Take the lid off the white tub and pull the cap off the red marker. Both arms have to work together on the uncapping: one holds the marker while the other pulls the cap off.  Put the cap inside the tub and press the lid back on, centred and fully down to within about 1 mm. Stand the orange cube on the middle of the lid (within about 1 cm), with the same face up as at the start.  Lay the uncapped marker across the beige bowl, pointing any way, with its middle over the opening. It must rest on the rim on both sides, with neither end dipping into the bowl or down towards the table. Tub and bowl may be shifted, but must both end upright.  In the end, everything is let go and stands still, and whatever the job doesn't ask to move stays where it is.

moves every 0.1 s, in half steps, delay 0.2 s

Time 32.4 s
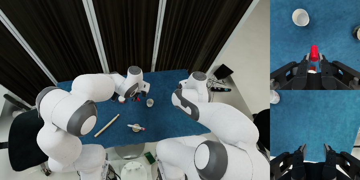C560 R583739360502600499596498529039e569618259 L503750379501600501475502403018e443619302

R503494494e519510481 L606540518
R495496495e519510481 L588542517
R493498495 L561534511
R491496495 L540522506
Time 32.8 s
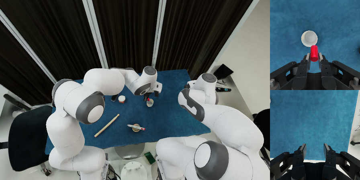C560 R590738359501600500598499522039e569619257 L522754382499600501476501403018e448626315

R491494495 L524512504
R492494497 L518504501
R494494499 L516500498
R498498500 L517500496
